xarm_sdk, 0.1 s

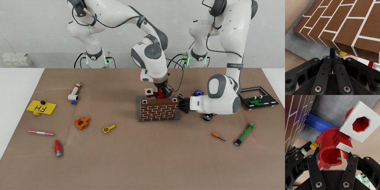R 470 81 124, -15 21 -96, -82 -57 0, 60. L 513 144 70, -44 -62 -64, -39 -51 77, 0. Camera 1058 -40 876, -60 1 -80, 0 100 1
right.set_servo_cartesian([470.5, 81.4, 123.5, 179.9, 15.2, -55.1])
right.set_gripper_position(583)
left.set_servo_cartesian([512.9, 144.0, 70.2, 130.0, -1.1, -36.3])
left.set_gripper_position(0)

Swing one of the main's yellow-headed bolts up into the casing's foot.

right.set_servo_cartesian([469.2, 81.3, 119.4, 179.2, 15.2, -55.2])
right.set_gripper_position(196)
left.set_servo_cartesian([506.8, 139.3, 81.3, 129.4, 0.2, -35.9])
